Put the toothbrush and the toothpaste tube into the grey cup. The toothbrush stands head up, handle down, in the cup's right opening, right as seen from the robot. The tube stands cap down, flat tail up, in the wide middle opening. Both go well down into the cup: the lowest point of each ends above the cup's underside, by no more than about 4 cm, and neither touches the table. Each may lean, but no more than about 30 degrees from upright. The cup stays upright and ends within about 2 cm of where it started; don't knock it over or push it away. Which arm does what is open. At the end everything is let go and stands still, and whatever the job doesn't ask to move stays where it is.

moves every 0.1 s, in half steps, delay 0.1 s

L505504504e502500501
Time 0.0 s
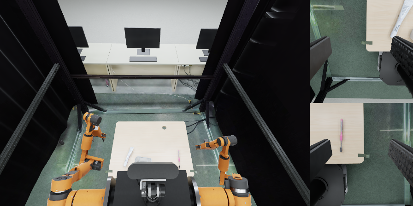C551 R599784367498596527600502500072e621766305 L395782379498600498600502502072e393754329

L515520514e507502499
L532540526496502498500e515504501
L546558538497504496500e522504500
L560576546497506496500e529506500
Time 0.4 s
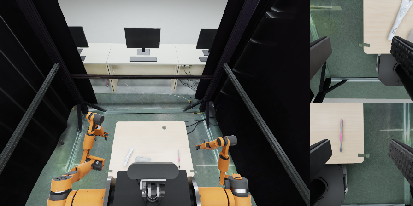C551 R599784367498596527600502500072e621766305 L401788386500600497600500501072e396754330

L571592547497506496500e535504501
L577604543496508498500e539506501
L581616539496510498500e542504500
L585624532496510498500e545504499
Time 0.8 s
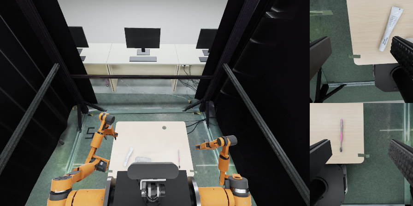C551 R599784367498596527600502500072e621766305 L415806395501600495600498496072e402755330

L584628518497510501500e545502499
L582626508499512502500e544502497
L576622499499514502500e544502497
L567614490499514502500e542500496
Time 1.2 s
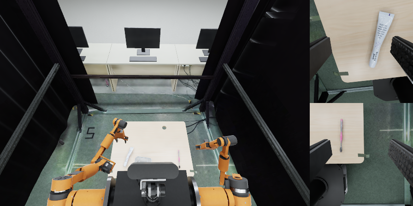C551 R599784367498596527600502500072e621766305 L434836399501600494599498486072e413755330

L559604484501512503500e538500496
L549588481502512501500e531502495
L538568481502510501500e524500496
L528552483501508503500e519500498
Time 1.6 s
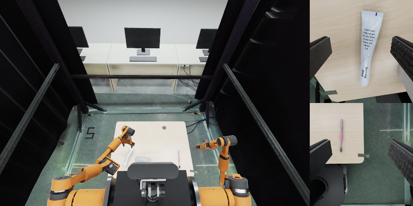C551 R599784367498596527600502500072e621766305 L445854396500600495598499478072e419755329

L515532487e512498499
L503512493e504500500
L499504497
L499504497
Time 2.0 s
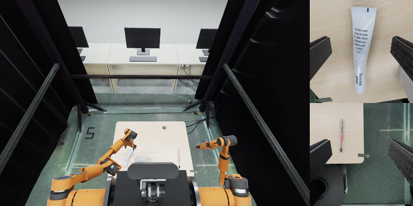C551 R599784367498596527600502500072e621766305 L447858394499600495597500476072e421755329

L497504496
L497504496
L499504497
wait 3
L498510495500500500494
L498522490500500500494
L497526488500500500494
L497524488
L497526488498500499492e483502503
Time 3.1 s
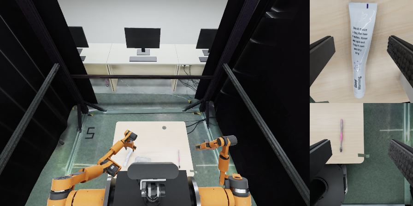C551 R599784367498596527600502500072e621766305 L448863392499600495597500476066e421756328

L497526488498500499494e481500507
L493526488500502500494
L496524489
L498522490
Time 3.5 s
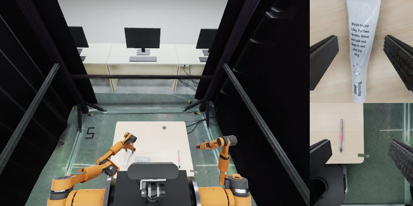C551 R599784367498596527600502500072e621766305 L447868390499600495597500476058e419756328

L498518490
L499514493500500500495
L498510495500500500495e489496508
L499504497500500500489e489496508
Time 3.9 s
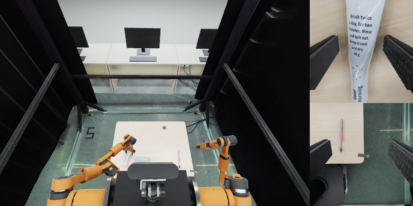C551 R599784367498596527600502500072e621766305 L447872388499600495597500476054e419757328

L496502500500500500489
L500500500500500500489
L500500500500500500489
L500500500500500500489
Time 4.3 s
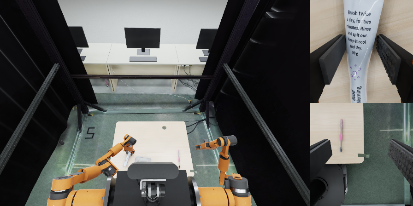C551 R599784367498596527600502500072e621766305 L446872388499600494597499476040e418757328

L500500500500500500489
L500502500500500500489
L500500500500500500494
L500500500500500500494
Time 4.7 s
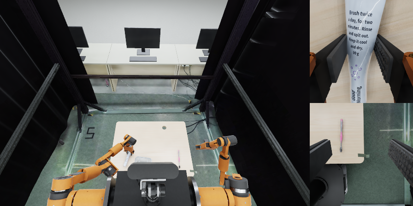C551 R599784367498596527600502500072e621766305 L446872388499600494597499476033e418757328

L500488500500500500494
L500476500500500500504
L500472500
L500474500
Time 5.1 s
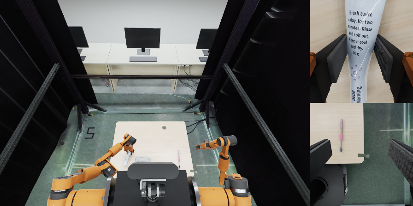C551 R599784367498596527600502500072e621766305 L446868388500600495597499476033e416758327

L498474499
L498474499e479500503
L500474500e478498505
L497474501
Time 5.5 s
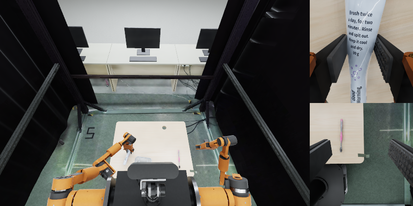C551 R599784367498596527600502500072e621766305 L446863388499600495597499476033e413759326

L498474499
L500472500
L499470502
L500474500
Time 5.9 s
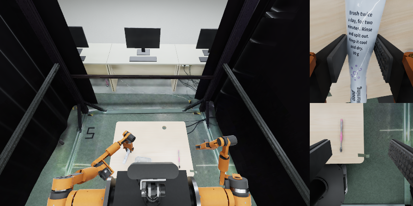C551 R599784367498596527600502500072e621766305 L446856389499600495597500476033e411759326

L500488500
hold
hold
hold
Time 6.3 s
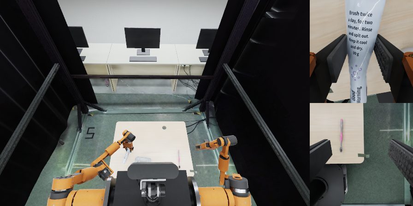C551 R599784367498596527600502500072e621766305 L446854389499600495597500476033e410759326

L505502498499502497500e497504496
L518508491502506487500e486512482
L535514483504510473500e471526464
L543514479508512464500e458532449
L549502481514514456500e448538433
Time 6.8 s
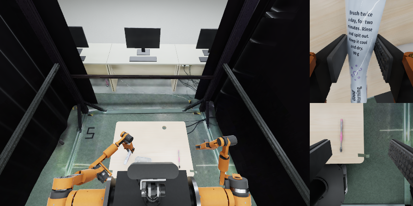C551 R599784367498596527600502500072e621766305 L452856386513599497594487469033e406763320

L547486485522516450500e441538420
L537464493530514450500e434534411
L522442500538512454500e429528404
L506420505542508458500e430520400
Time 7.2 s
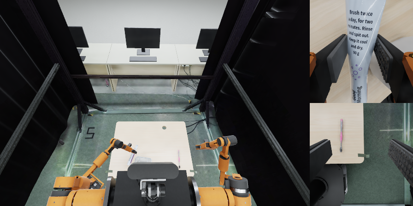C551 R599784367498596527600502500072e621766305 L461850385547587512580463453033e393770304

L491400509547506463500e432512401
L479388508548506470500e435504404
L469390501546504478500e441496414
L468388502544500483500e447492421
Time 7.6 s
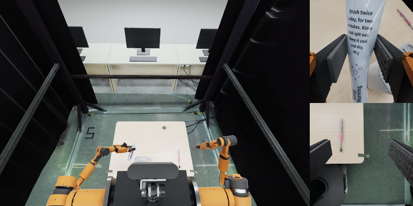C551 R599784367498596527600502500072e621766305 L459828387568564536567465434033e379772284

L470404497535498488500e458490435
L477424498527500491500e469490454
L486456498516500494500e482494473
L495486497e494498490
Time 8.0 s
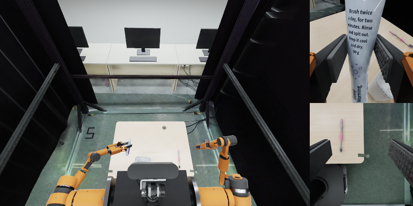C551 R599784367498596527600502500072e621766305 L453810387573547549564476427033e371771272

hold
hold
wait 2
L508500497e505502498
L531502486504506495500e514506494
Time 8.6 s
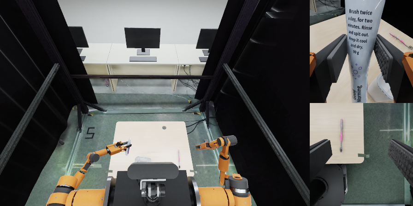C551 R599784367498596527600502500072e621766305 L453809387573546550564477427033e371771271

L558504472510510489500e525510485
L580504463511510486500e535514477
L590502456512510484500e542514473
L590498456515508483500e544514472
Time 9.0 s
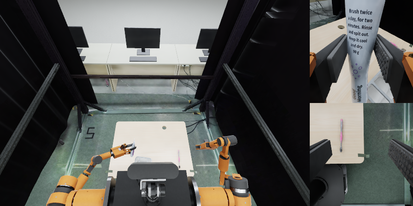C551 R599784367498596527600502500072e621766305 L468809380581535548556480420033e377773267

L583496462515504483500e542512472
L570496469511500486500e539510474
L553496477507500490500e532508480
L531496486505500494500e521504488
